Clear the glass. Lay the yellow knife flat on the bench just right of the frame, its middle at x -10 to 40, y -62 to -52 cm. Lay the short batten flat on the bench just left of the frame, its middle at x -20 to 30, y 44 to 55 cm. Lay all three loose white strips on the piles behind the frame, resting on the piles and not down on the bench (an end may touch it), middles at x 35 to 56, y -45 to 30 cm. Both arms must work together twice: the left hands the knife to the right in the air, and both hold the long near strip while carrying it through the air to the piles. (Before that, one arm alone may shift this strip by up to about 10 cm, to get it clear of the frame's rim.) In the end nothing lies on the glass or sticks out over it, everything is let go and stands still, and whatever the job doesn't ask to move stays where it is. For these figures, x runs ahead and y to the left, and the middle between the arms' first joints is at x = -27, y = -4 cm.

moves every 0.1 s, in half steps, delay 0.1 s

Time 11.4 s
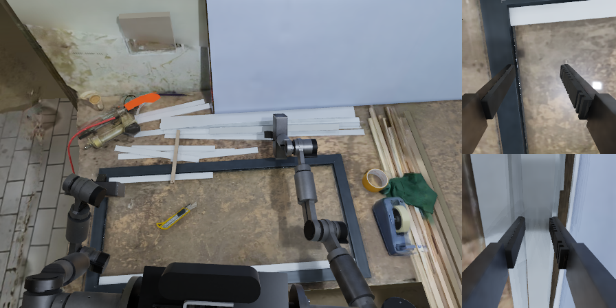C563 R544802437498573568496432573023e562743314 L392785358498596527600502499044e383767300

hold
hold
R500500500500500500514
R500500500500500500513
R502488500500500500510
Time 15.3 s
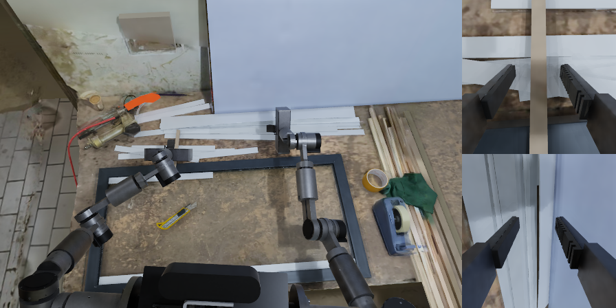C563 R546791437499573568497432573035e561742315 L444802407500587550600501499044e392748324

hold
hold
hold
L500500500500500500460
L500500500500500500460
L500500500500500500468
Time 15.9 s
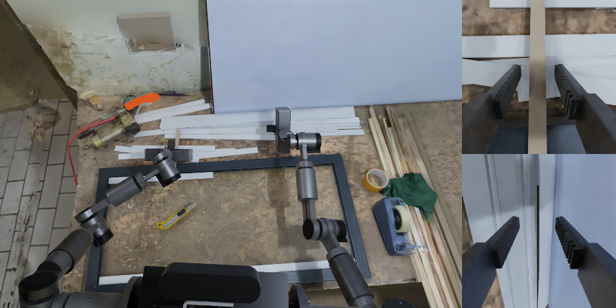C563 R546791437499573568497432573035e561742315 L444802407500587550600501499026e392748324

L500500500500500500481
L500500500500500500488
L500500500500500500488
L500500500500500500488
L500494500
L500488500
L500480500
L500474500e512506495
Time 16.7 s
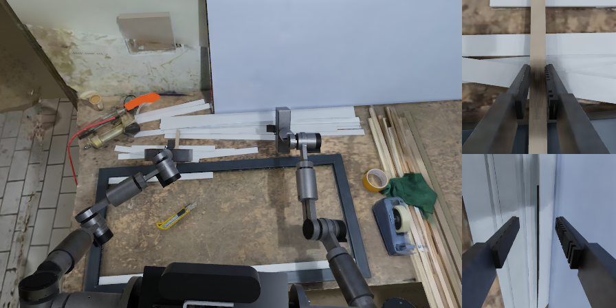C563 R546791437499573568497432573035e561742315 L444801407500587549600501499014e393748324

L500472500e514506495
L502472498
L500474500
L500488500
hold
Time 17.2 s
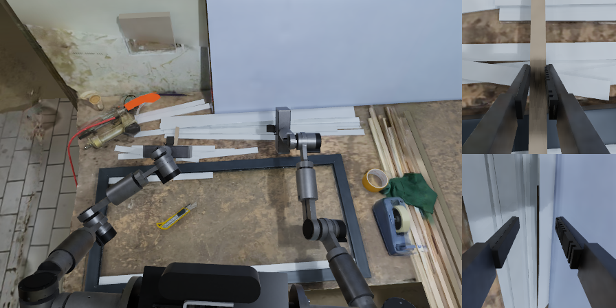C563 R546791437499573568497432573035e561742315 L444795407499587549600501499014e394748324

hold
hold
L502498498e500504498
L502494496500504496490e500510492
L502490496500506490490e499520484
L498488494499506488490e501526478
